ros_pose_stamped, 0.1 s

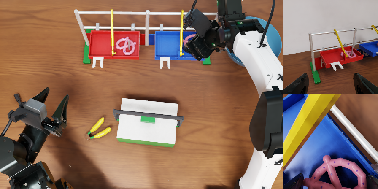R 480 -122 127, 36 44 -83, 76 -65 -2, 67. L 256 255 239, 93 -36 -3, -36 -93 0, 51. Camera 28 32 901, 33 1 -94, 1 -100 -1
right_pose: {position: {x: 0.4804, y: -0.1223, z: 0.1270}, orientation: {x: -0.869, y: -0.397, z: -0.265, w: 0.131}}
right_gripper: {position: 0.0672}
left_pose: {position: {x: 0.2565, y: 0.2554, z: 0.2392}, orientation: {x: 0.707, y: -0.129, z: 0.684, w: 0.128}}
left_gripper: {position: 0.0510}

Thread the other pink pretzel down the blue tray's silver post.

right_pose: {position: {x: 0.4785, y: -0.1249, z: 0.1290}, orientation: {x: -0.872, y: -0.392, z: -0.264, w: 0.130}}
right_gripper: {position: 0.0650}
left_gripper: {position: 0.0514}
